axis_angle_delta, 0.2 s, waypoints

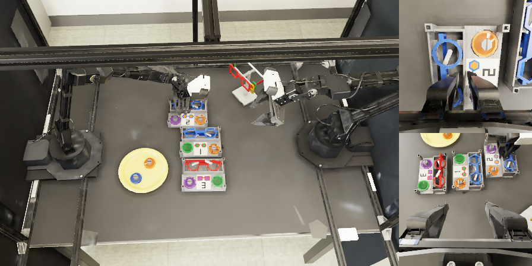R 21 -177 213, 5 71 -70, 100 -8 0, 63. L 173 41 34, -2 -25 -97, -100 5 1, 13. Camera -628 38 1175, 52 -3 -86, -5 -100 0

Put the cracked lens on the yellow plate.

right position: 0.0 0.0 0.0; rotation: -0.78 0.19 -0.60 0.1
left position: -0.1 -0.1 0.3; rotation: -0.65 0.43 -0.63 0.1; gripper: 1.4
